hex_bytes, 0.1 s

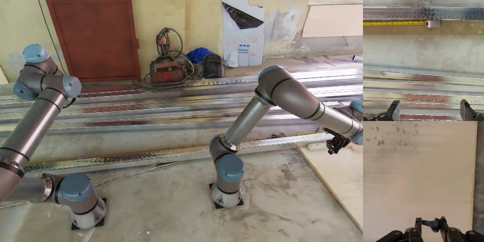R 836 906 871, 0 100 0, -98 0 -20, 30. L -540 583 927, -5 88 47, -99 2 -14, 88. Camera 1003, 0 62 78, 100 0 0

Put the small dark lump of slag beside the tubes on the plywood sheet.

8017FE84B800800800FFE800800800800800800000
